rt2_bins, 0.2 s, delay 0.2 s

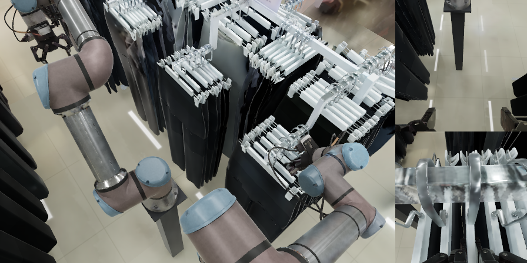R 417 -17 1137, 0 47 -88, 100 1 0, 13. L -41 875 1231, 0 -42 -91, -100 -1 0, 87. Camera -163 -208 2127, 34 43 -84, 79 -62 0

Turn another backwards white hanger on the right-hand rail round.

0 128 128 128 128 128 128 173 128 128 128 128 128 128 0
